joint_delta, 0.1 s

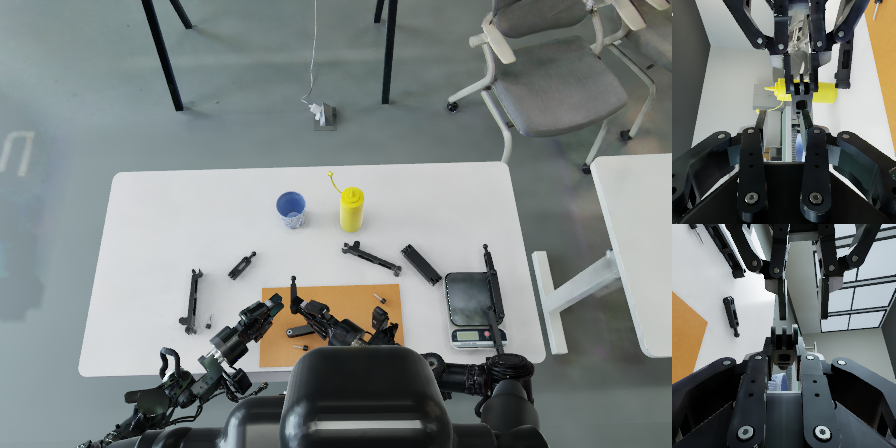R joints 30 -8 3 85 -34 -23 21, 315 93 176, 59 79 -17, 23 4 97, 21. L joints 7 37 -47 -95 -127 13 28, 316 141 193, 71 -70 -11, -16 -1 -99, 34. Camera 34 -2 1272, 41 1 -91, 0 -100 -1

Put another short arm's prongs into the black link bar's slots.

R517472476497453498513488 L480533487518707455563501
